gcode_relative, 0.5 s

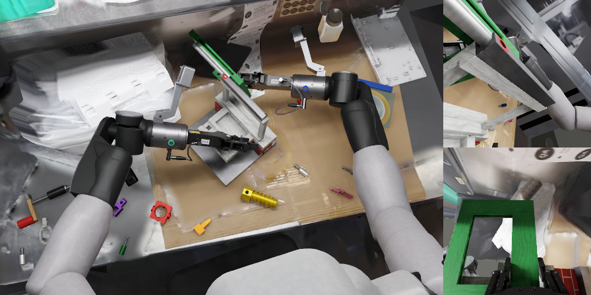R 557 -133 114, 48 86 -17, 10 -24 -97, 38. L 383 -98 153, -36 -90 -23, -52 -1 85, 70. Camera 108 61 1099, 29 -10 -95, -34 -94 0

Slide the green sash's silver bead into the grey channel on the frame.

T1 G91 G1 X-29.3 Y-11.8 Z0.0 A0.0 B0.0 C0.0 S0.0
